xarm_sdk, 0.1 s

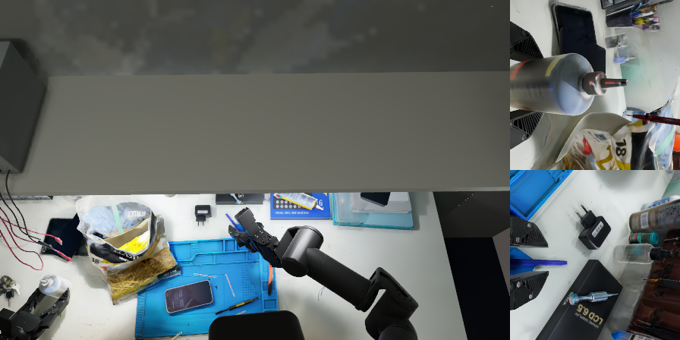R 489 55 53, 54 47 -69, 66 -75 0, 31. L 283 605 60, 85 -28 -44, -32 -95 -1, 56. Camera 60 -8 1296, 45 0 -89, -1 -100 -1
right.set_servo_cartesian([489.4, 55.1, 52.5, 179.7, -46.0, 41.5])
right.set_gripper_position(242)
left.set_servo_cartesian([282.9, 605.2, 59.6, -178.4, -63.7, -20.1])
left.set_gripper_position(442)

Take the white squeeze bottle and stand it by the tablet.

right.set_servo_cartesian([494.1, 59.7, 50.8, 180.1, -45.7, 40.3])
left.set_servo_cartesian([284.2, 609.0, 56.2, -179.6, -63.4, -18.6])
left.set_gripper_position(307)
